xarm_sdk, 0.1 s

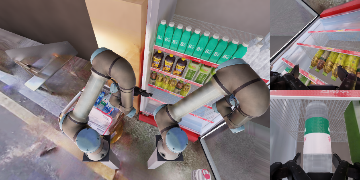R 482 -749 106, 83 -39 -39, 43 91 0, 75. L 418 -128 -10, 16 -85 -51, 70 46 -55, 87. Camera -189 -9 1009, 53 -1 -85, 0 -100 0
right.set_servo_cartesian([481.6, -749.3, 105.7, 179.8, 67.1, 154.6])
right.set_gripper_position(731)
left.set_servo_cartesian([418.4, -127.6, -9.8, -133.0, 41.7, 158.8])
left.set_gripper_position(843)

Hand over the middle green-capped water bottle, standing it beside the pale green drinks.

right.set_servo_cartesian([473.9, -746.0, 109.6, 179.7, 67.1, 154.5])
right.set_gripper_position(736)
left.set_servo_cartesian([418.4, -127.6, -9.5, -132.9, 41.8, 158.8])
left.set_gripper_position(850)
